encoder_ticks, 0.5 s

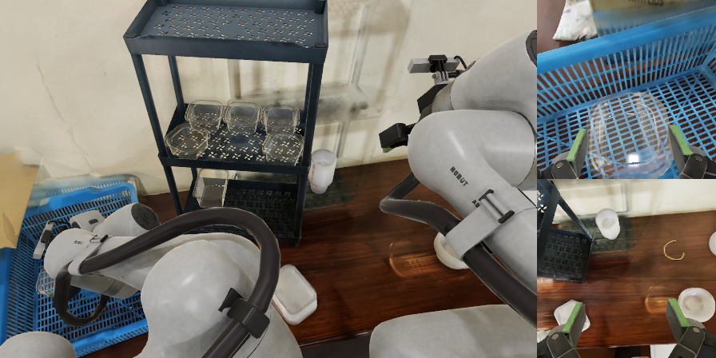R joints -3 -62 -8 -160 -2 127 -5, 355 -363 413, 50 2 -87, -1 -100 -3, 90. L joints 82 -58 -110 -159 -24 158 -87, 376 416 83, 6 76 -65, 99 -10 -2, 88. Camera -117 -2 925, 64 -12 -76, -18 -98 0
2010,1343,1956,232,2025,3495,1993,90,2977,1387,792,241,1772,3842,1062,88

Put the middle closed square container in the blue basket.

2010,1343,1956,232,2025,3495,1993,90,3013,1364,739,258,1759,3875,1033,75
